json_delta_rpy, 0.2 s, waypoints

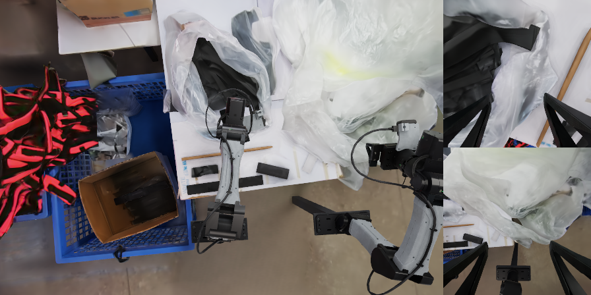R 274 -268 1062, 43 3 -90, 1 -100 -3, 98. L 386 149 850, 23 -12 -97, -95 -26 -19, 82. Camera 258 215 2019, 4 -1 -100, -6 -100 1

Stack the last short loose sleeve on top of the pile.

{"right": {"position": {"x": 0.1, "y": 0.0, "z": 0.2}, "rotation": {"roll": 0.0, "pitch": -0.1, "yaw": 0.0}}, "left": {"position": {"x": 35.1, "y": -20.3, "z": -3.5}, "rotation": {"roll": -5.1, "pitch": -5.4, "yaw": 5.9}}}
